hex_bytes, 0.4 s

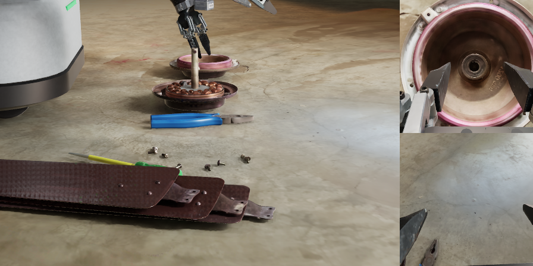R 112 121 1144, 76 58 29, 35 1 -94, 101. L 11 301 1727, 38 91 -18, -43 0 -90, 58. Camera 363, 0 29 96, 100 0 0

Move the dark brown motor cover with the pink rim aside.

8008008008008008000007BB7FE87E8037FE8127B1
